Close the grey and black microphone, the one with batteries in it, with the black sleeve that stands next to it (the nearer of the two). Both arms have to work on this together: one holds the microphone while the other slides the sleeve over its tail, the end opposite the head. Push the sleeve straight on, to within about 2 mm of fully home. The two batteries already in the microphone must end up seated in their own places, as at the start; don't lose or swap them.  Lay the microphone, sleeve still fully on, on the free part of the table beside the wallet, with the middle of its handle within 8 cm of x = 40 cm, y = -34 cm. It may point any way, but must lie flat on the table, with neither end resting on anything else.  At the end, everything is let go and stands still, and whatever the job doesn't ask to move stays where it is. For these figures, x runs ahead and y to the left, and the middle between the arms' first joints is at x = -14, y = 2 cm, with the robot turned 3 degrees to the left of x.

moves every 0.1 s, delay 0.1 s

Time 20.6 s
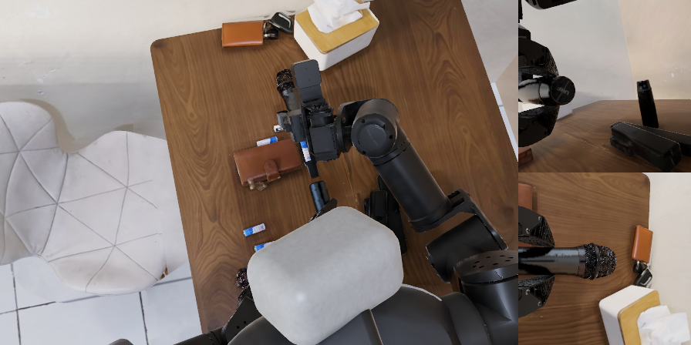C572 R520821390486583554597500525036e586776303 L539820339557510581482598501035e438778244

R501494506e505497504 L501496502
R501494507 L501496502
R501494506 L501496502
R501494506 L501496502
R501494506 L501496502
R501494506 L501497501
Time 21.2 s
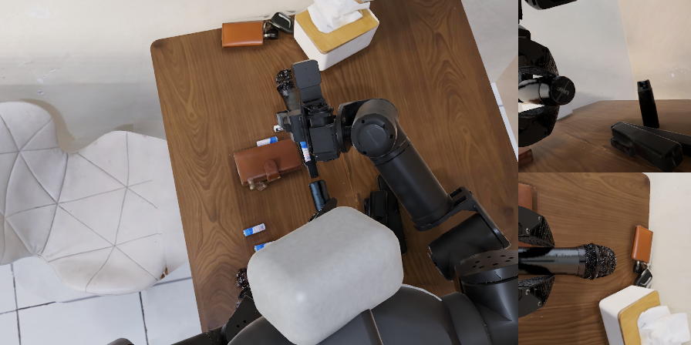C572 R520821390486583554597500525036e586775304 L539820339558509581482598502035e438778245

R501494506
R501494506
R501495505
R501496504
R501498502
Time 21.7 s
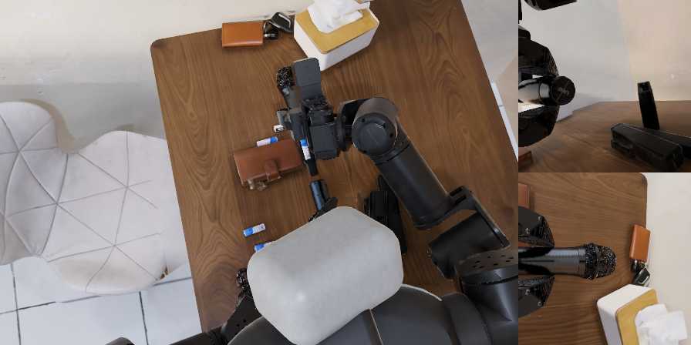C572 R520820391486582555597500524036e586775304 L539820339558509581482598502035e438778245

hold
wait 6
L499501503
L498501506499501500490
L497502508
L495502508
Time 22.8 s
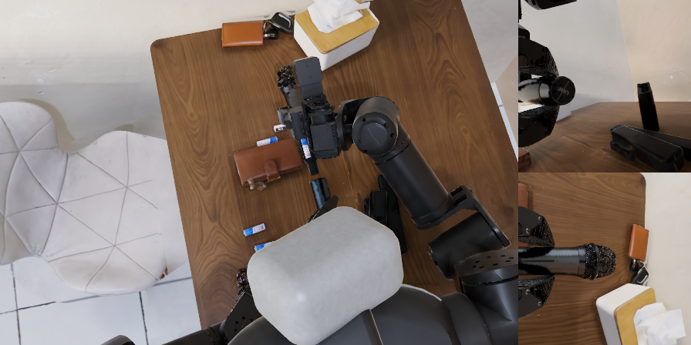C572 R520820391486582555597500524036e587775304 L539819341559509580483598502035e437778246

L496504507
L497503505
L497502506
L498500506
L498500508
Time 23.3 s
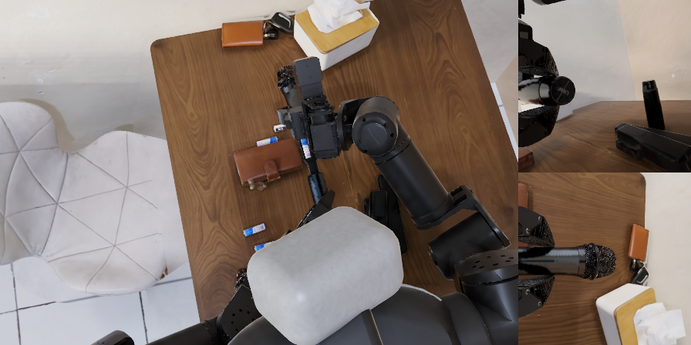C572 R520820391486582555597500524036e587775304 L537820343559509580482598502035e437777247

L498501508
L498501508
L497500508
L498500507
L498501507
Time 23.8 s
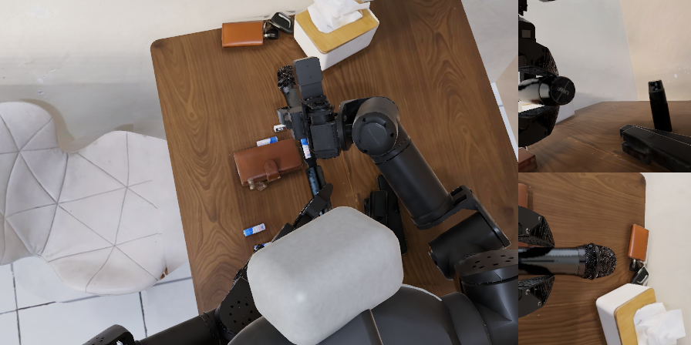C572 R520820391486582555597500524036e587775304 L537819347559509580482598502035e437777249

L498501508
L497501508
L497500508
L498501508
L498500508
